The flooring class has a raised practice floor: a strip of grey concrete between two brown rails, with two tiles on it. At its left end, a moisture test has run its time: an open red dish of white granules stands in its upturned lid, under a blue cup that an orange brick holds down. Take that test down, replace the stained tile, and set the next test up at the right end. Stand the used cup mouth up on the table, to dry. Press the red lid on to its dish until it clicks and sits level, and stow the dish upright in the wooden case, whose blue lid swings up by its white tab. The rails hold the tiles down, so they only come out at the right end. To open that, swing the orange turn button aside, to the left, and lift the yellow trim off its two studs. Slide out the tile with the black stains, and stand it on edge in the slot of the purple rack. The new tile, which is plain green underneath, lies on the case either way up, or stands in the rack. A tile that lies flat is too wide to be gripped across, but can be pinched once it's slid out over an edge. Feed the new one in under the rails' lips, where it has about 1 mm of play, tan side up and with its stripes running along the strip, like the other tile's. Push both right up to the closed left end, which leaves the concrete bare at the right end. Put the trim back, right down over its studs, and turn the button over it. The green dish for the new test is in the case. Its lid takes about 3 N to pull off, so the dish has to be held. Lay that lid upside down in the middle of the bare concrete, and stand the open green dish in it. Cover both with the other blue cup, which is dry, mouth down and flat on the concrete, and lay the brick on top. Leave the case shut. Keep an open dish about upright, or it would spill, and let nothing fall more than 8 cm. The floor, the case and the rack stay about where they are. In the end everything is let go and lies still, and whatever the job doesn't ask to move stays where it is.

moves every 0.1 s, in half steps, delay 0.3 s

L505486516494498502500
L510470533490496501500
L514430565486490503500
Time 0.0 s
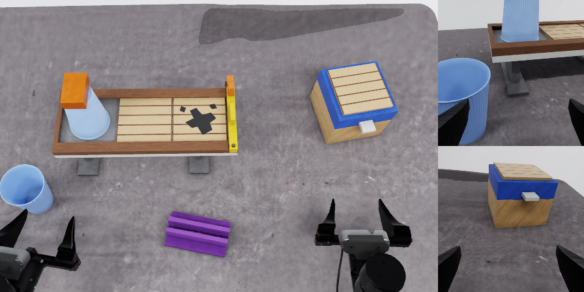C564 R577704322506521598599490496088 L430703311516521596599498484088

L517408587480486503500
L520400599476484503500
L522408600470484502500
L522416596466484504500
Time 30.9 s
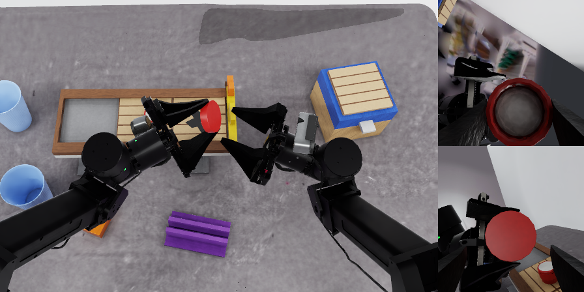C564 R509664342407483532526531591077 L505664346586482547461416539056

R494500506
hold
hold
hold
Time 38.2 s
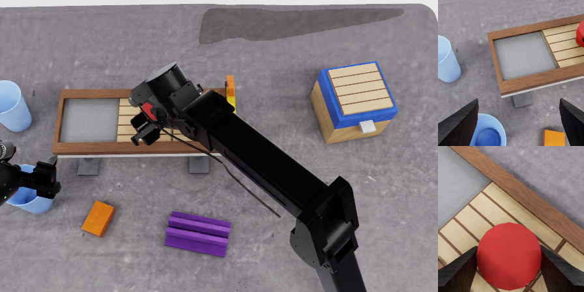C564 R474699365456578544572501569056 L429675330517564575598500478071

R618448467510530507490
R627458462510530507490
R625462461510530507490
R623472461510530507490
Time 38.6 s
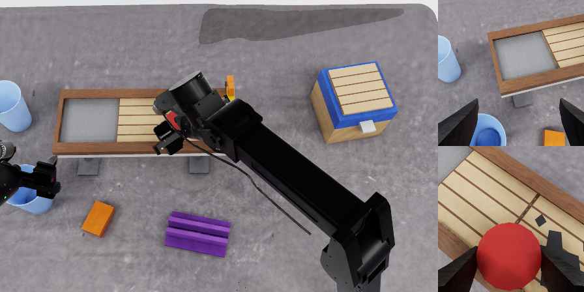C564 R491695357463581546579501561056 L429675330517564575598500478071

R625484461510530507490
R625502461508530504490
R620512463510528505490
R614528465510528505490
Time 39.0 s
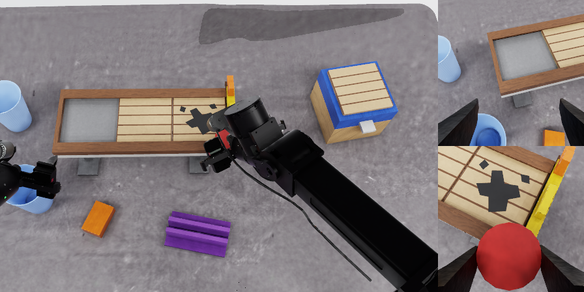C564 R516694347472580553589501546056 L429675330517564575598500478071

R612538467510526503490
R608546470512526503490
R606546470512524503490
R602546472512522505490
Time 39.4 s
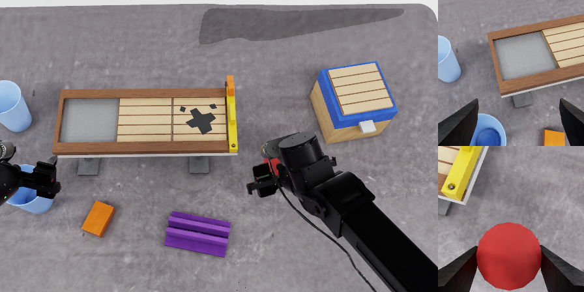C564 R540702337482581556596501529056 L429675330517564575598500478071

R598544474512520503490
R575540483512514503490
R555534493512508501490
R524522507514502501490
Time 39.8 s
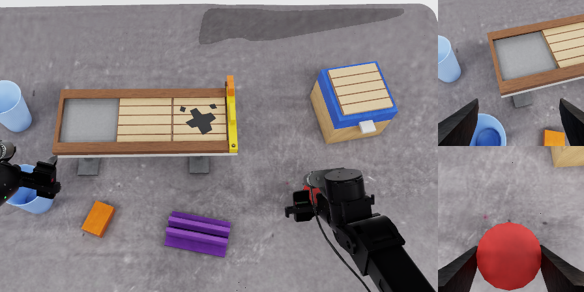C564 R562716328493581559599501511056 L429675330517564575598500478071

R505514516514498501490
R497496520514498501490
R497494510506498500490
R500494504
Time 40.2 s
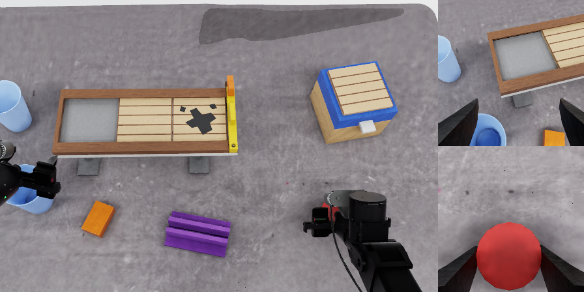C564 R572726324497580560600501504056 L429675330517564575598500478071

R500494502
R498494502
R500494502
R500494502
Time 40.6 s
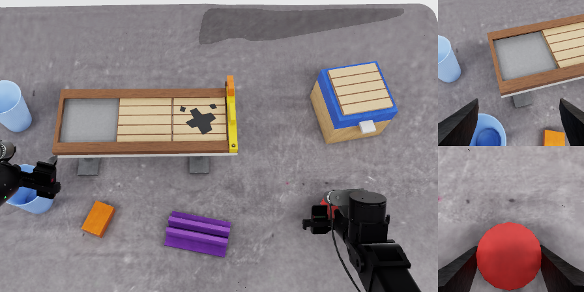C564 R571726326496578563600501505056 L429675330517564575598500478071

R500494502
R500494504
R500494504
R500494504
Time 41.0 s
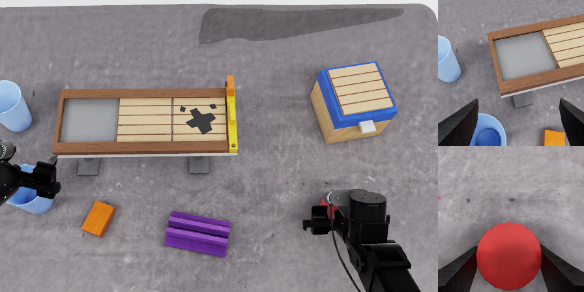C564 R571726325496578563600501505056 L429675330517564575598500478071

R500494504
R500496504
R500496504
R500496504
R500496504
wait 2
R500498502502500500519
R500498502502500500519
R500500500500500500514
R500502498
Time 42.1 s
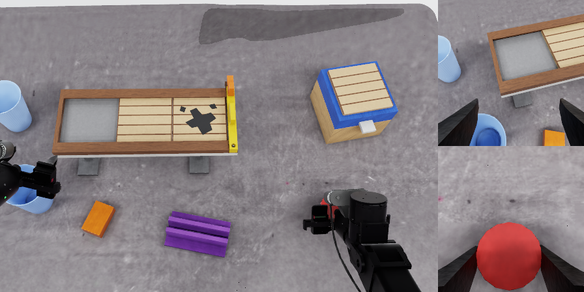C564 R571725326496577563600501505058 L429675330517564575598500478071

R500502498
R500504496
R500504496
hold
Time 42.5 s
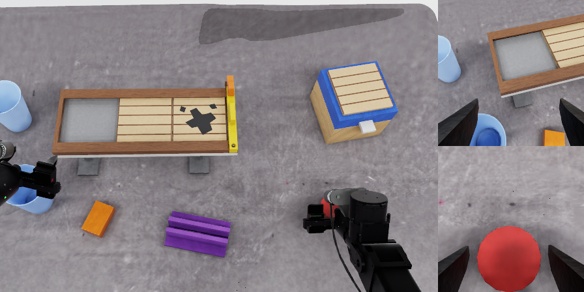C564 R571725326496577564600501505073 L429675330517564575598500478071

R501486484
R502470472
R479448489504500500500
R455434511508500500500
R435434546514504501500
R428442570516508501500
R423446585518508501500
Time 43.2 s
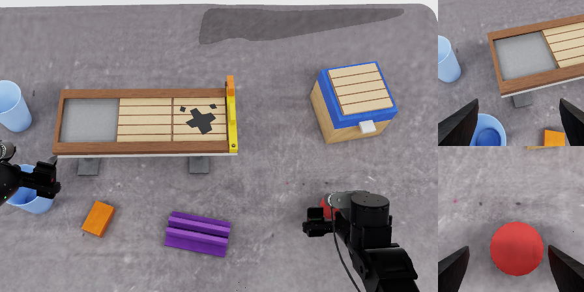C564 R568718324494576565600501508073 L429675330517564575598500478071

R422440593520508503500
R420442595522506503500
R418444595522506503500
R418444593522506501500
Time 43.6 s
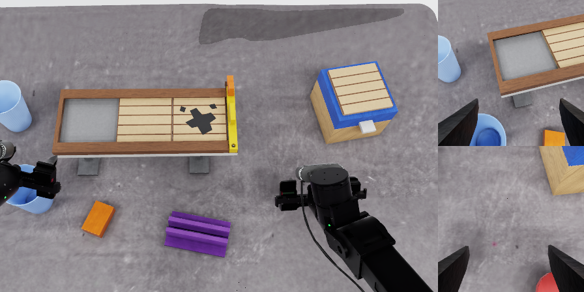C564 R553707337494570571600500508073 L429675330517564575598500478071

R418444593522506501500
R418452593520506501500
R418458595520504501500
R427472584518504501500
